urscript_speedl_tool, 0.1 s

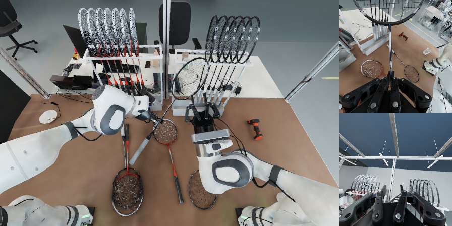R 126 433 390, -15 -48 86, 99 -13 10, 47. L -29 663 423, 62 77 16, 56 -29 -78, 8. Camera 1116, 2 81 58, 100 -3 0

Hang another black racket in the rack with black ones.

speedl(in_tool([0.105, -0.060, -0.074, 0.17, 0.10, 0.05]), a=5) # right
rq_move(122) # right
speedl(in_tool([0.232, -0.051, -0.131, -0.37, 0.68, 0.47]), a=5) # left
rq_move(255) # left
